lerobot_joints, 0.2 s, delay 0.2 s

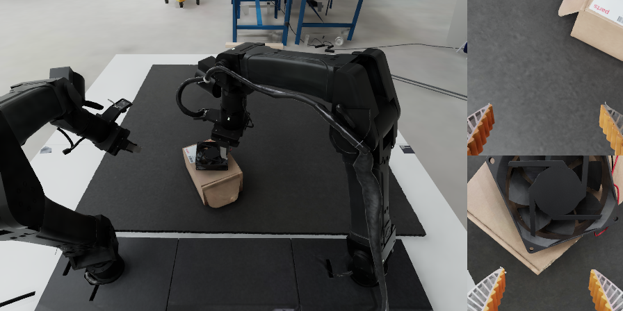R joints 50 113 102 -72 1 -25, 274 17 169, 9 9 -99, 95 -31 6, 59. L joints 15 69 52 -51 26 46, 275 283 177, 44 -34 -83, -59 -81 2, 70. Camera -214 -10 626, 70 2 -71, 2 -100 -1
{"right_j1.pos": 49.9, "right_j2.pos": 112.6, "right_j3.pos": 101.7, "right_j4.pos": -72.4, "right_j5.pos": 0.5, "right_j6.pos": -24.9, "right_grip.pos": 66, "left_j1.pos": 15.2, "left_j2.pos": 68.9, "left_j3.pos": 52.4, "left_j4.pos": -50.5, "left_j5.pos": 26.4, "left_j6.pos": 45.7, "left_grip.pos": 77}

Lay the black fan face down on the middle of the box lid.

{"right_j1.pos": 46.2, "right_j2.pos": 101.0, "right_j3.pos": 90.2, "right_j4.pos": -66.5, "right_j5.pos": -1.1, "right_j6.pos": -29.2, "right_grip.pos": 65, "left_j1.pos": 15.2, "left_j2.pos": 68.9, "left_j3.pos": 52.4, "left_j4.pos": -50.5, "left_j5.pos": 26.4, "left_j6.pos": 45.7, "left_grip.pos": 77}
